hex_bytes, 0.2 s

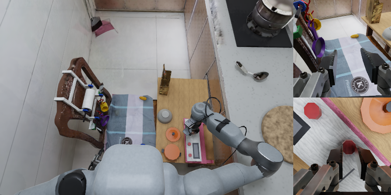R 291 1226 288, 0 99 -12, -67 9 73, 20. L -221 1092 165, 24 37 90, 97 0 -26, 34. Camera 1420, 1 91 41, 100 -1 0

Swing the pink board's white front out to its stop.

8027EF67D80180082FFFF800800800800800800A8A
